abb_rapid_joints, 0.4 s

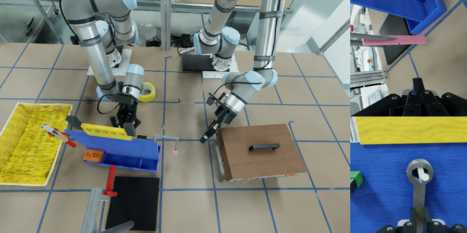R joints 106 -53 126 -234 -113 7, 605 -170 161, 94 -13 -31, -14 -99 0, 13. L joints -81 -108 -124 -1 49 121, 616 165 177, 55 -57 -61, -55 31 -78, 0. Camera 860 13 813, -48 5 -87, 1 100 5
T_ROB_R: MoveAbsJ [105.8,-53.0,125.6,-234.4,-112.5,6.7], vmax, fine, tool0;
T_ROB_R: g_MoveTo 12.7;
T_ROB_L: MoveAbsJ [-80.8,-108.4,-124.0,-1.0,49.3,121.0], vmax, fine, tool0;
T_ROB_L: g_MoveTo 0.0;

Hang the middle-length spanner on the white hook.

T_ROB_R: MoveAbsJ [105.8,-52.9,125.6,-234.6,-112.6,6.5], vmax, fine, tool0;
T_ROB_R: g_MoveTo 4.5;
T_ROB_L: g_MoveTo 0.2;
